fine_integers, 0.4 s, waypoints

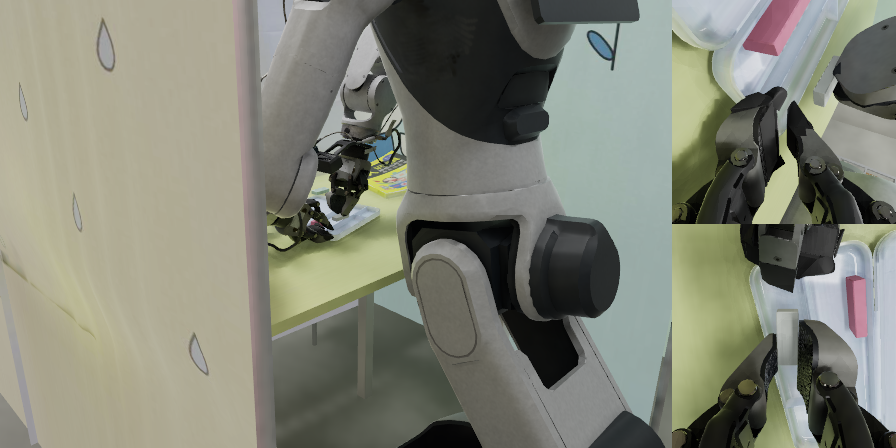R 277 -7 47, -3 33 -94, 100 7 0, 13. L 271 38 23, -9 -87 -49, -11 -48 87, 0. Camera -629 860 484, 68 -64 -35, -69 -73 0
27663,-695,4732,-19645,-20959,-3329,1268,27080,3820,2252,20766,-1705,-277,0

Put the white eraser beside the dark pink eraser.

36657,-13719,4954,-18896,-21619,-3059,0,26967,3981,2040,20856,-1679,-309,34
